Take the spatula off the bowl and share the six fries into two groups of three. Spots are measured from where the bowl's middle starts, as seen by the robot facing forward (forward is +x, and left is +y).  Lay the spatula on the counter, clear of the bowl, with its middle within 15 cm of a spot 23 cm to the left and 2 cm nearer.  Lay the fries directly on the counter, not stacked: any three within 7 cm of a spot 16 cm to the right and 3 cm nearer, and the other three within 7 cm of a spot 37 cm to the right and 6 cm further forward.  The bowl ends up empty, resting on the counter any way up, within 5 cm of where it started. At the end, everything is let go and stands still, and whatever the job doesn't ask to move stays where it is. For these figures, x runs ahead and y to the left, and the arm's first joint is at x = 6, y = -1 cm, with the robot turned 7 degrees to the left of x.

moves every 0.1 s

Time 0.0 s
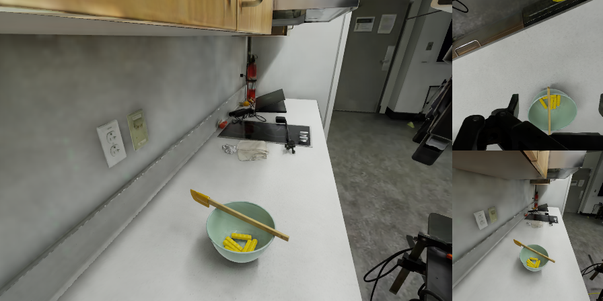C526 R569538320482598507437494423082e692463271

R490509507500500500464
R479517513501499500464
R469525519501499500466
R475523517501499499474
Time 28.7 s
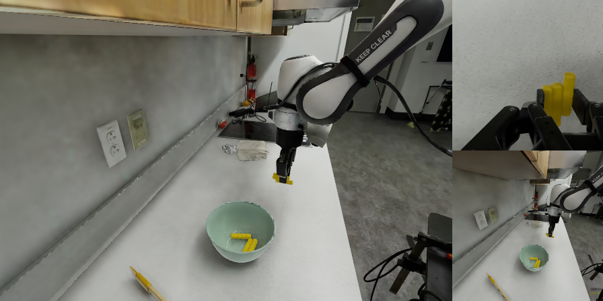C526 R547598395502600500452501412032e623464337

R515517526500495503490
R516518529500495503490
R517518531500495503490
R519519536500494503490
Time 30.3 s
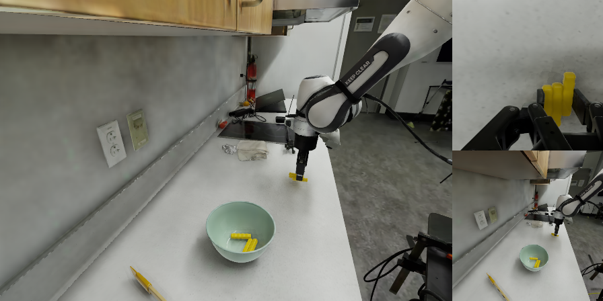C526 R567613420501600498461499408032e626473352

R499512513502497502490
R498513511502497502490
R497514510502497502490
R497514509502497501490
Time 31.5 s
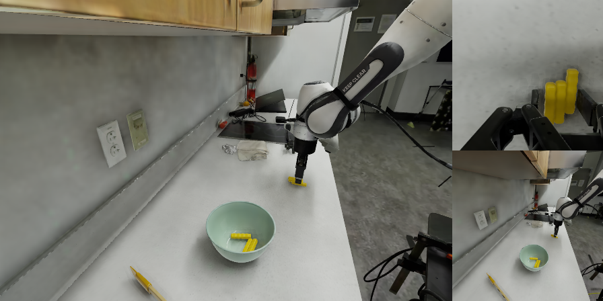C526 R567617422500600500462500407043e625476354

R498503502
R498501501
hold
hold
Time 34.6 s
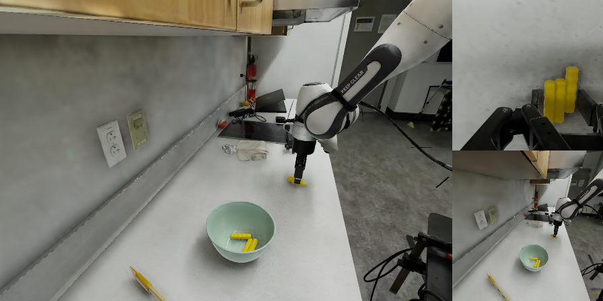C526 R566617423499600500463500407043e625476354

R481459475502497500500
R476463465503497499500
R474473459503497499500
R473481456503498498500
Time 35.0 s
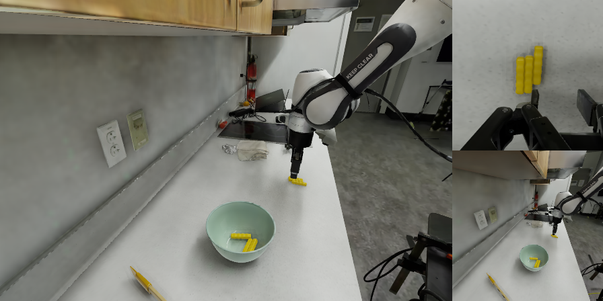C526 R559607414499600501468501405043e625470347

R473485458503498498500
R474486461503499498500
R475485463504499498479
R476484464505499498479
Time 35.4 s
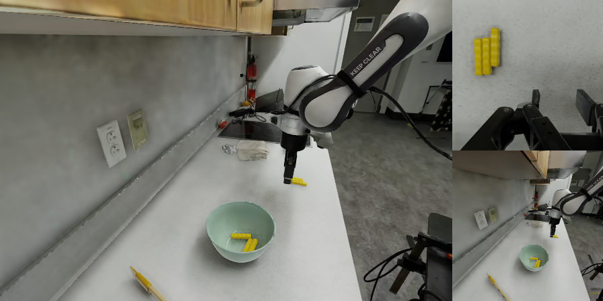C526 R550603402499600502471502404037e622466340

R476484465505498498481
R475483464505498498489
R475483465505498498500
R475484465505498498500
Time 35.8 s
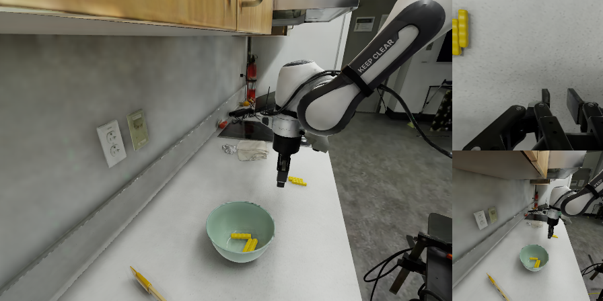C526 R541599390500600504475504403022e620464335

R474484465505498498500
R474484466505498498500
R474484466506499498500
R472486467506499498500
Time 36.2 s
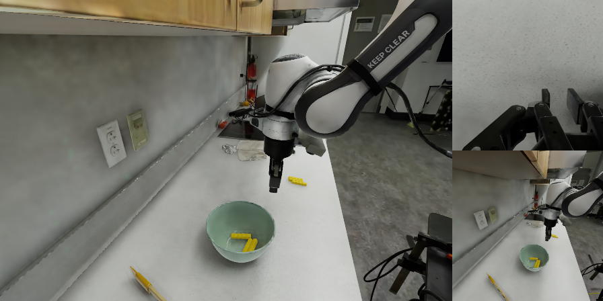C526 R533595379501600507479507402022e619462330

R471487467506499498500
R469488468506498498500
R466490469505498499500
R464493470505498499500
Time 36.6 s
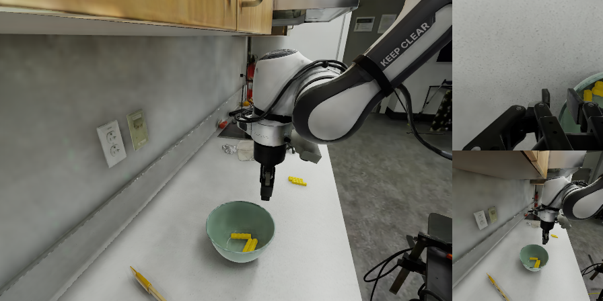C526 R525592367502600509483509402022e616462326

R463495471505499499500
R462499471506499499500
R459503471506498499500
R458507471505498499500
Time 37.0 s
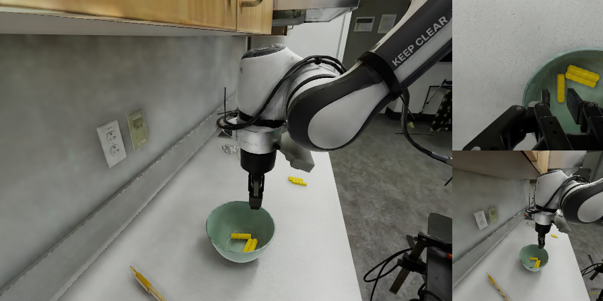C526 R517590356503599513487513402022e613463323

R465523482505498499500
R473536492505498499500
R480543502505498499500
R484544508505499500500
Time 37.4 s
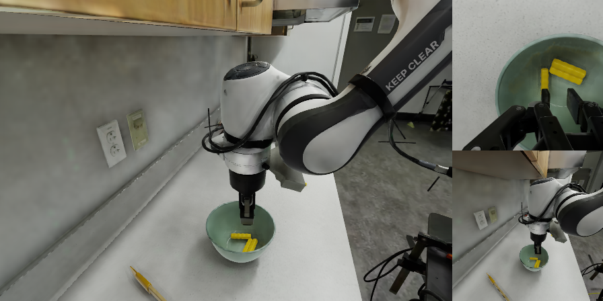C526 R513598351505599515492515402022e607467323

R484539511504500502500
R485532511503501503500
R485526509503501504500
R485521508503501504500
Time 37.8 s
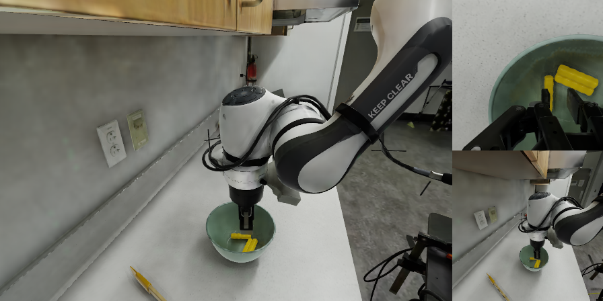C526 R513606353506599515492516402022e603471325

R485518507503501504500
R486516506503501503500
R486516505503501503500
R486516505504501503500
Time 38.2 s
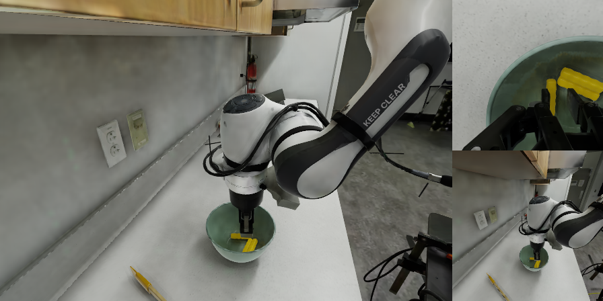C526 R513609353506599515492516402022e602472326

R486516505504501504500
R485513505503501504500
R486510504503501504500
R486508504503501503500
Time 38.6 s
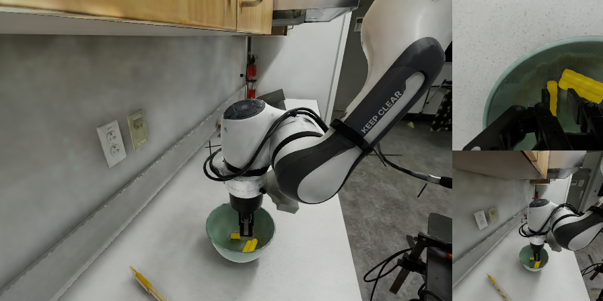C526 R513611354506599516492516402022e601473327

R486506504503501503500
R486506504503501503500
R486506504503501503500
R488507502502501503500
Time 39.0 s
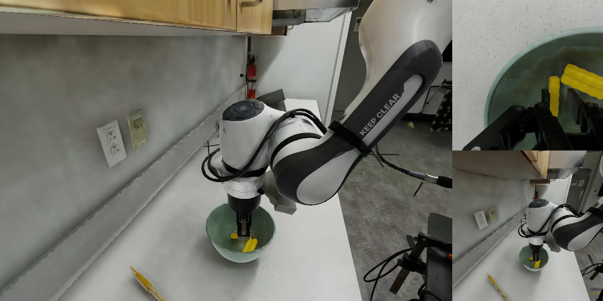C526 R511612354504598518492518402022e600474327

R492506501
R496504501
R498501501
R500498501
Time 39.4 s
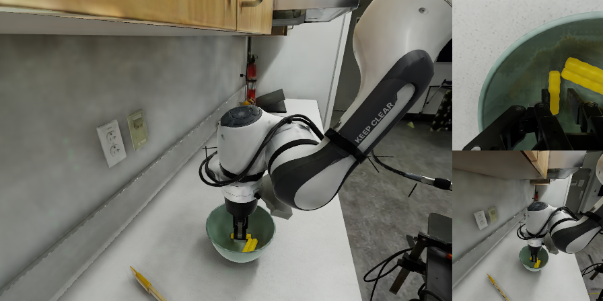C526 R510613355503598518491518402022e599476327

R501497500
R501498500
R502498499
R502498499
R502498499
R502498499
R502498499
R502498499
R502498499
R502498499
R502498499
R502499499
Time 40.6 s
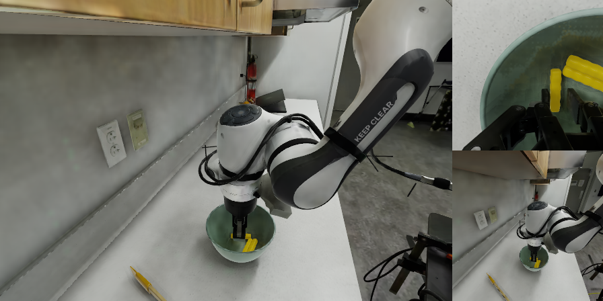C526 R509613355503598518491519402022e599476327

R503499499
R503500499
R503500499
hold
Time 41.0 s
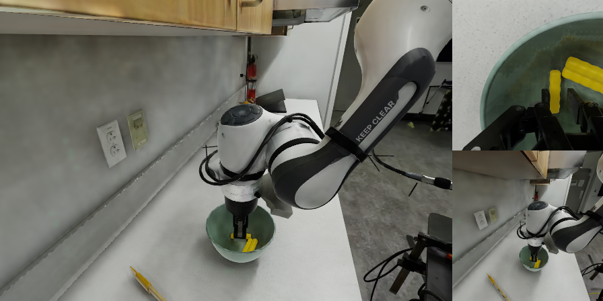C526 R510613355503598518491519402022e599475327

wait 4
R496505502
R493510503
R493512504
R493515504
R493516505
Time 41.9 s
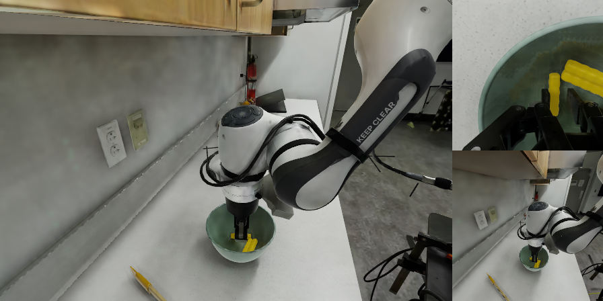C526 R510614354504598518491518402022e599476327

R492516506
R496513504
R500511501
R499509501501499501478
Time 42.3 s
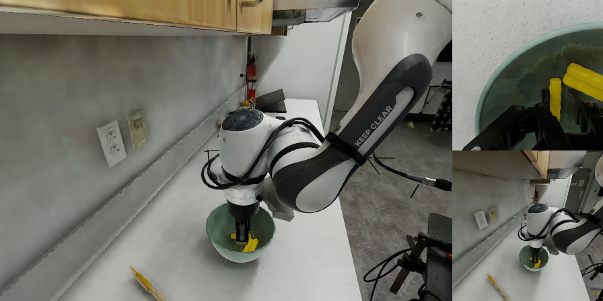C526 R511615354504598518491518402021e599476327

R499508501501499501478
R497507502501500501480
R496506502501500501489
R496506502501500501489
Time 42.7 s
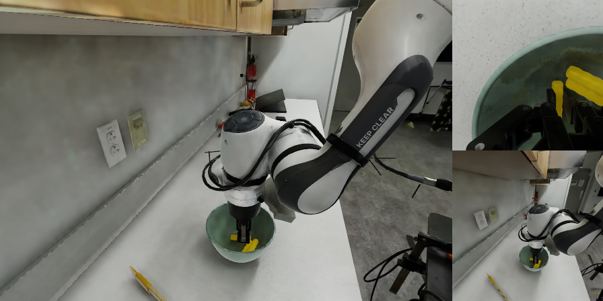C526 R512616354504598518491518402011e598476327

R496506502501500501489
R497506502
R497506502
R498506501
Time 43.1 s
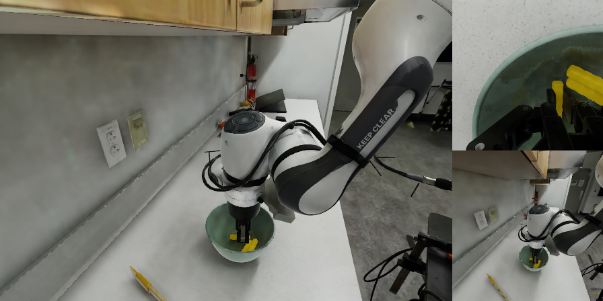C526 R511616355503598519491519402011e598476327

R498506501
R503493497
R506480493
R503461491495500501490
R500443489491500501490
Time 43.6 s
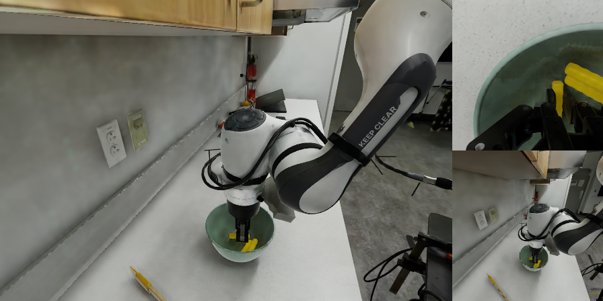C526 R510613354502598518490518402011e600475327

R497431489485500502490
R499426493481499501490
R502444496484498500490
R504464497489497499490
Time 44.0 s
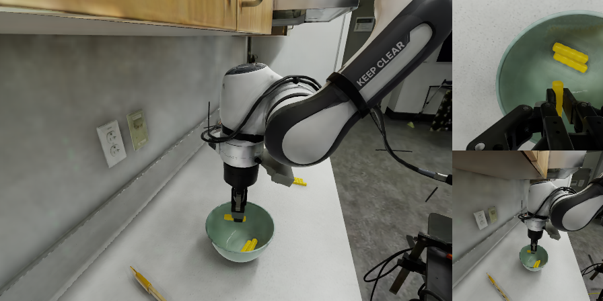C526 R508596353498600505488505401011e607469327

R505482494494497498490
R505492490495497498490
R504493489495497498490
R504493491496498498490
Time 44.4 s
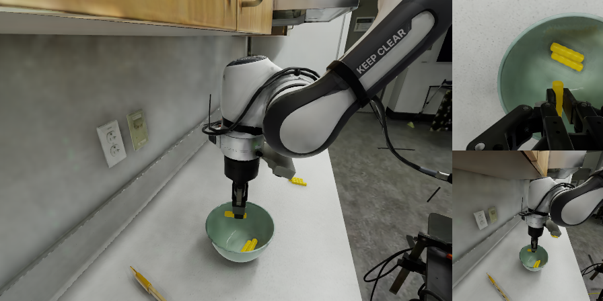C526 R508595352499600502489502401011e608468327

R504493495497498498490
R502493499
R501493501
R500495501
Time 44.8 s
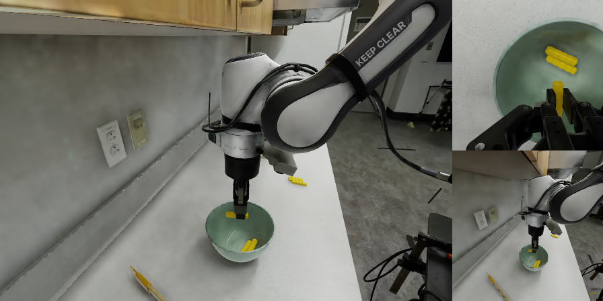C526 R509594351500600500491500400011e609467328

R500497501
hold
hold
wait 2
R512501509500496500490
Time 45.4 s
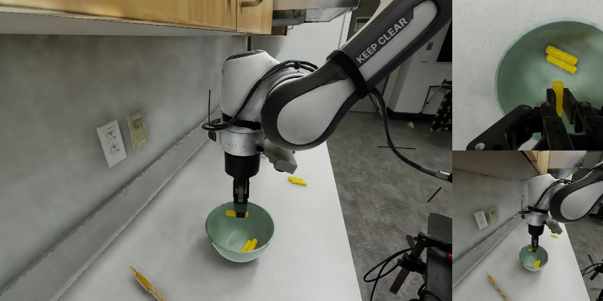C526 R509593352500600500491500400011e609467328

R523500519500491500490
R533499526500487500490
R540498531500485501490
R542497530500485501490
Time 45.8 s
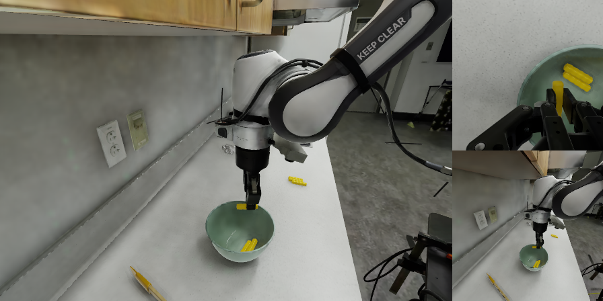C526 R517593360502600499503499400011e613465329

R541497528500485502490
R540498526501484503490
R539500526501484504490
R538501526501484504490
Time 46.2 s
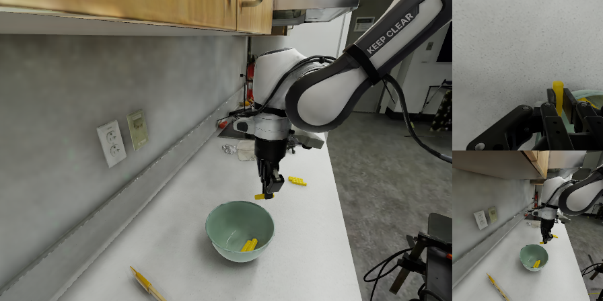C526 R529593369503600498519498402011e619462330

R535511524501483504490
R531520523501481503490
R523523517501483503490
R515532512501485503490
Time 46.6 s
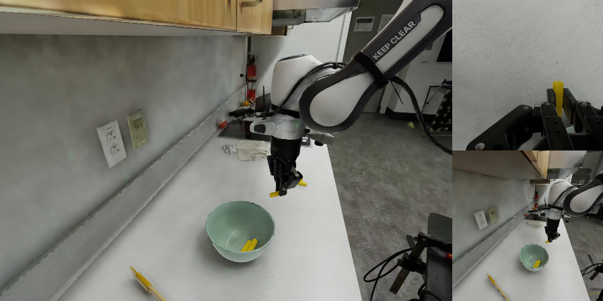C526 R539597376502600498535497406011e622462333

R508539509502488503490
R504543508502489503490
R500535506502492503490
R498532506502495503490
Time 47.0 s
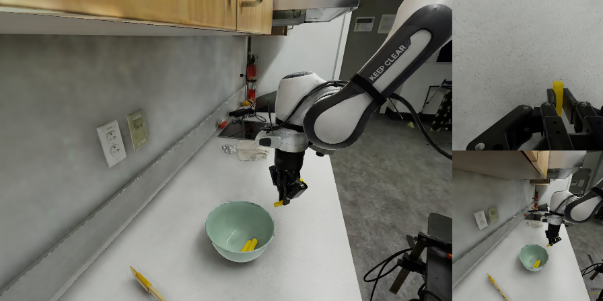C526 R542606376502600497543497410011e621465337

R496527506502497503490
R495525506503498503490
R495524505503498502490
R494522505503499502490
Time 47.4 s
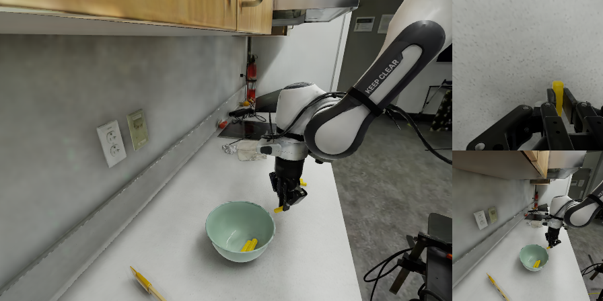C526 R543612377501600497544497410011e619467339

R493519504503499502490
R492517504503500502490
R492516505503500502490
R492516505503500502490
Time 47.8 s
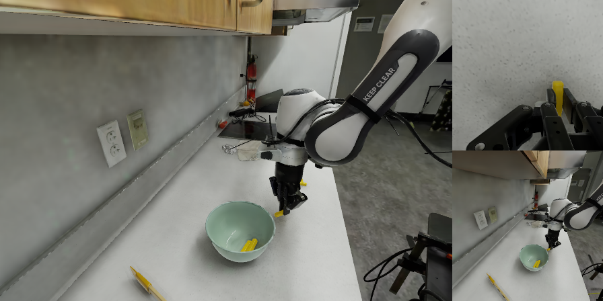C526 R543615377501600497545496411011e618469341

R491516505503500502490
R491513505503500502490
R491511505503501502490
R491508505503501502514
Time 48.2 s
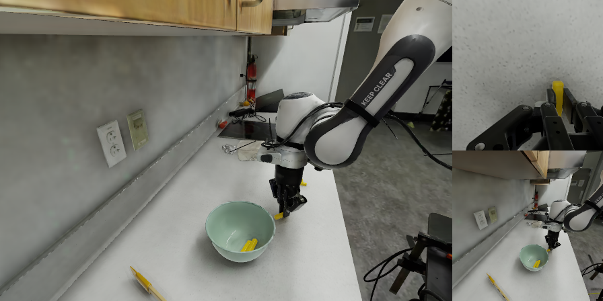C526 R544617377501600497545496411011e617470342

R491507505503501502511
R491507505503501502511
R491507504503501502500
R493507503503501502500
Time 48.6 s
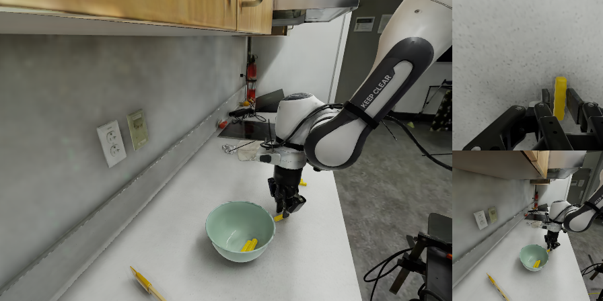C526 R542617378500600498545498411021e617470342

R495505502
R497503501
hold
hold
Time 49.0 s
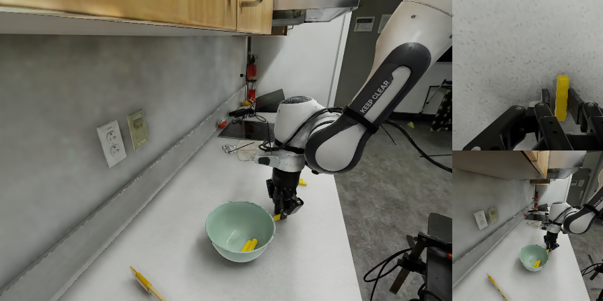C526 R541619378499600500545500411022e616471342

hold
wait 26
R499476498499498499500
R497454496498496499500
R491435489496491496500
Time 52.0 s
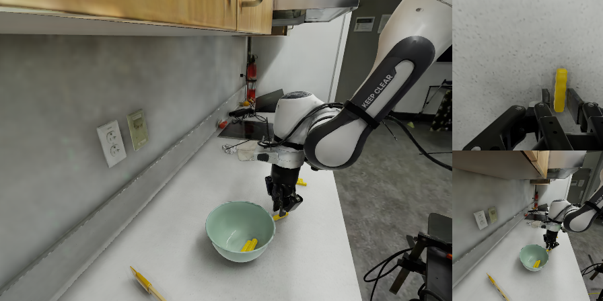C526 R540614377499600500546500411022e617469340

R488423484494486495500
R477428474493482493500
R467438465491480493500
R462461461491481493512
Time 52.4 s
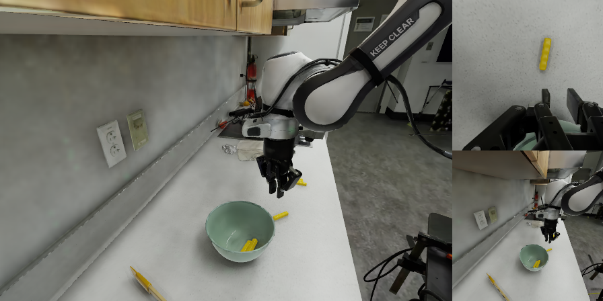C526 R533593371506600497560494420022e621463333

R459481461490483494512
R459495463490485495511
R468503474491490496500
R467510476491490496500
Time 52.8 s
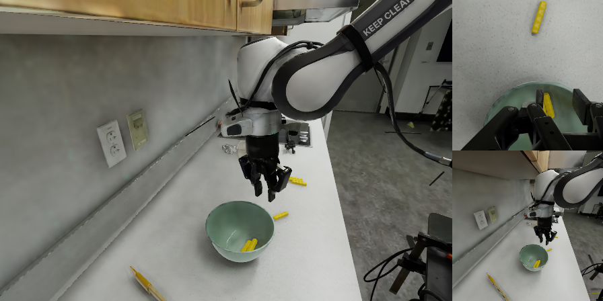C526 R524588360511599494569488429034e616464332

R466512475491489496500
R462514471491487495500
R468511478492490496500
R474522482493489496500
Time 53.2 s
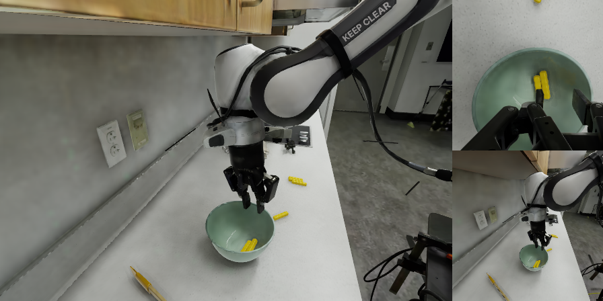C526 R516591352515598491575483437034e610470334

R481533486493488495500
R485541488492486495500
R487536490493489495500
R490534493494492496500
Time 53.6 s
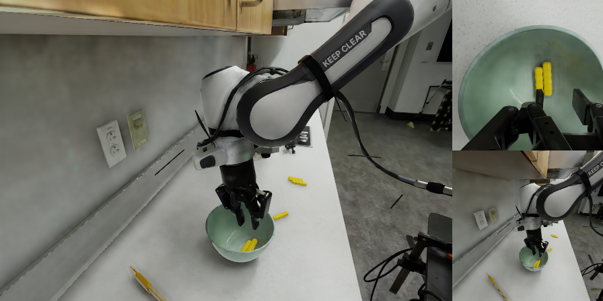C526 R514600348519597488581477445034e604476337

R494529497496495497500
R497526499497496498500
R498523500497497499500
R497520500498497500500
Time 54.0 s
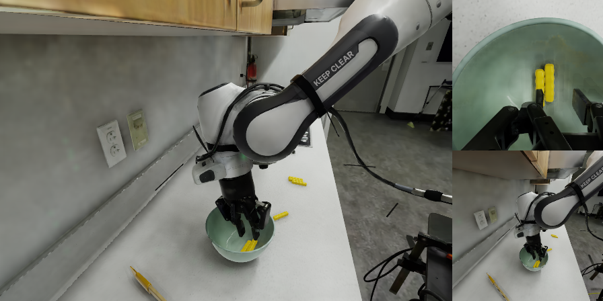C526 R515606346522597487581474448034e602480338

R496518500498497500500
R495517500
R495517500
R495517500
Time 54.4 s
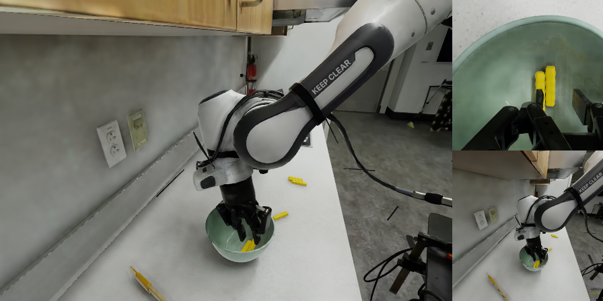C526 R515609346523596487582474448034e601481339

R495517501
R495515501
R495512501
R495509501
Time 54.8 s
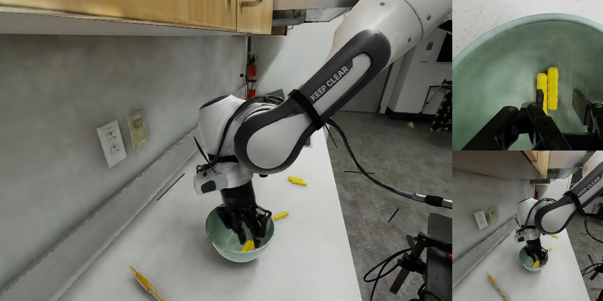C526 R515611345523596486582474449034e600482339

R495508502
R495507502
R495507501
R495505501
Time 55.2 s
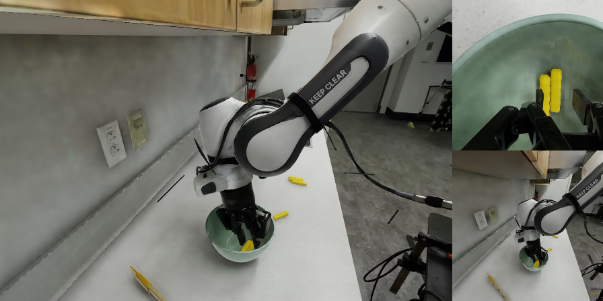C526 R515612346522597487582474450034e600483339

R496503500
R497501500
hold
hold
